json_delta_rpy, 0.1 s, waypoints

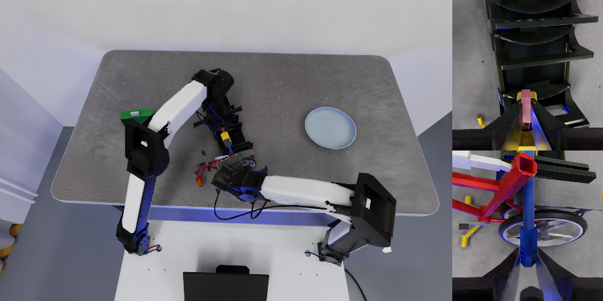R 227 -14 82, 60 5 -80, 34 -92 20, 12. L 381 47 110, 0 -19 -98, 30 -94 18, 8. Camera -87 15 852, 46 2 -89, 3 -100 -1

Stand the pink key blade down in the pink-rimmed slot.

{"right": {"position": {"x": -2.2, "y": 1.0, "z": -0.4}, "rotation": {"roll": -0.1, "pitch": 0.5, "yaw": 0.4}, "grip": 0.00}, "left": {"position": {"x": -5.5, "y": 3.5, "z": -2.5}, "rotation": {"roll": 9.5, "pitch": 4.5, "yaw": 1.7}, "grip": 0.00}}
